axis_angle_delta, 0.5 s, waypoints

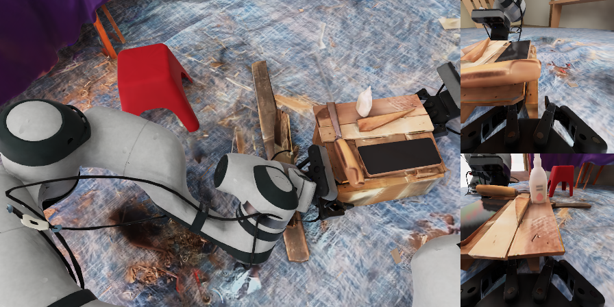R 511 -438 49, -1 81 -59, 100 1 -1, 55. L 330 -242 54, -1 -82 -57, -100 2 -1, 55. Camera 13 9 856, 51 2 -86, -9 -99 -8

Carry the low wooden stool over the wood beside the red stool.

right position: 0.3 0.4 1.2; rotation: 0.82 -0.31 -0.48 2.2; gripper: 5.5
left position: 0.1 -0.1 0.5; rotation: -0.19 0.82 0.55 0.6; gripper: 5.5
